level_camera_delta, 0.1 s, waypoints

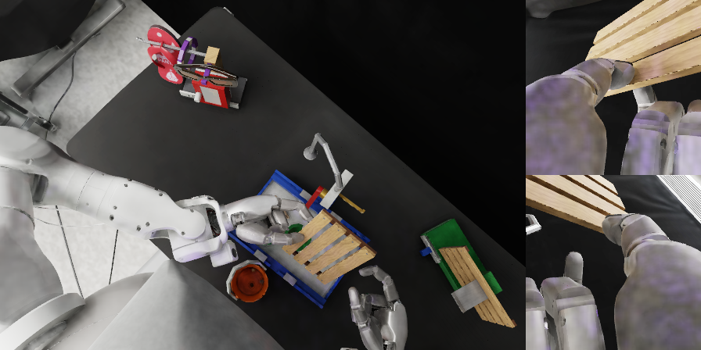R 171 734 -41, -66 -29 69, -54 -45 -71, 31, tips -43 -79 196, -40 -119 196, -19 -80 96, 0 -82 92, 20 -87 81. L 77 722 47, 83 -17 -53, 54 48 69, 4, tips -37 94 189, -36 103 190, -17 78 100, 1 80 93, 21 83 84. Camera 998, 0 98 21, 100 0 0

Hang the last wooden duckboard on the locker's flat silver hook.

R496497507500501499499i500500500l500500500 L500500500500500500496t500500500i500500500r500500500
